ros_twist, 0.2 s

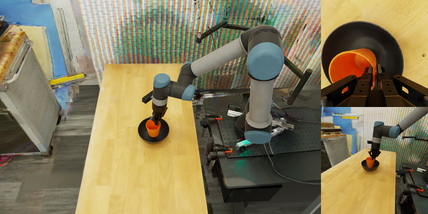R 521 0 99, 8 8 -99, -66 -74 -12, 6. Camera 542 789 1140, -3 -65 -76, -100 4 0

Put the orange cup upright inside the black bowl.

twist: {linear: {x: 0.001, y: -0.001, z: -0.015}, angular: {x: 0.00, y: 0.00, z: 0.00}}
gripper: {position: 0.000}
